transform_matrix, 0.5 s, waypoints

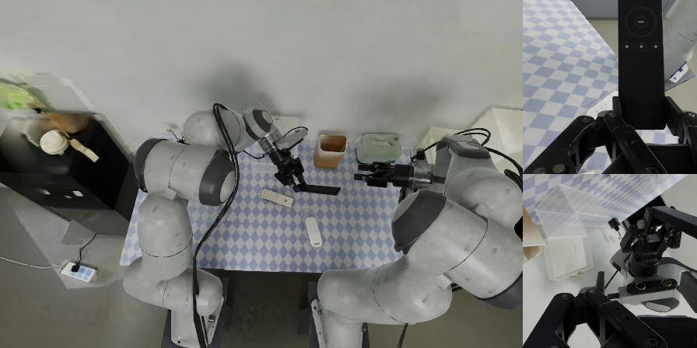R 407 -287 274, 25 90 -36, -77 41 49, 75. L 377 -99 199, -68 -58 -46, -74 56 38, 46. Camera -93 23 1136, 48 2 -88, 5 -100 1
right matrix: -0.585 -0.772 0.247 0.407 -0.156 0.406 0.901 -0.287 -0.796 0.489 -0.358 0.274; gripper: 0.075
left matrix: -0.038 -0.737 -0.675 0.377 -0.597 0.558 -0.576 -0.099 0.801 0.381 -0.461 0.199; gripper: 0.046

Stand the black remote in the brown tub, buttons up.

right matrix: -0.595 -0.744 0.304 0.392 0.022 0.364 0.931 -0.292 -0.804 0.560 -0.200 0.273
left matrix: 0.209 -0.745 -0.634 0.402 -0.591 0.420 -0.689 -0.129 0.779 0.519 -0.352 0.199; gripper: 0.006
